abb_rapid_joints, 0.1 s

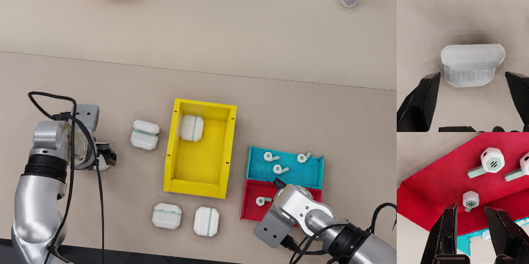R joints -75 -59 76 -10 -25 0 74, 288 -138 30, 25 -14 -96, 50 87 1, 26. L joints -82 59 -70 50 -104 78 9, 315 253 28, 13 -7 -99, 10 -99 8, 65. Camera 107 15 1005, 29 4 -96, 15 -99 0
T_ROB_R: MoveAbsJ [-75.0,-59.4,75.5,-10.0,-24.7,-0.2,73.6], vmax, fine, tool0;
T_ROB_R: g_MoveTo 25.7;
T_ROB_L: MoveAbsJ [-82.4,58.7,-70.5,50.4,-103.7,78.2,8.6], vmax, fine, tool0;
T_ROB_L: g_MoveTo 65.1;

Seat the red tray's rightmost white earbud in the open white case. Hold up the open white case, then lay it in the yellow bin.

T_ROB_R: MoveAbsJ [-76.1,-59.1,78.9,-9.3,-25.0,0.2,71.4], vmax, fine, tool0;
T_ROB_R: g_MoveTo 24.9;
T_ROB_L: MoveAbsJ [-79.5,56.6,-64.0,52.0,-97.1,78.9,7.3], vmax, fine, tool0;
T_ROB_L: g_MoveTo 65.9;
